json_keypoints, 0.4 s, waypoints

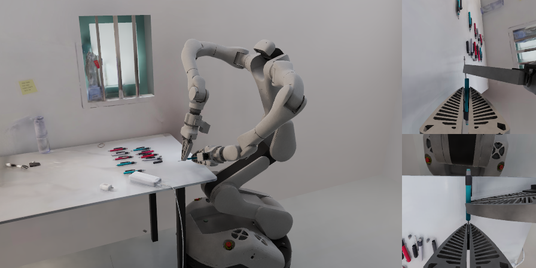R 462 39 51, 26 2 -96, -8 100 0, 1. L 409 46 46, 32 -86 -39, -3 -42 91, 9. Camera 975 1682 810, -32 -88 -34, -94 35 0
{"right": {"points": [430.3, 36.2, 166.8, 462.6, 28.0, 51.1, 460.9, 49.4, 51.1]}, "left": {"points": [370.2, 149.1, 92.9, 408.6, 39.6, 59.2, 409.3, 51.9, 32.8]}}

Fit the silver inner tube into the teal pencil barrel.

{"right": {"points": [426.3, 33.6, 168.6, 459.3, 25.7, 53.1, 457.7, 45.6, 53.0]}, "left": {"points": [370.2, 148.3, 94.4, 408.8, 41.1, 55.4, 409.3, 49.8, 37.4]}}
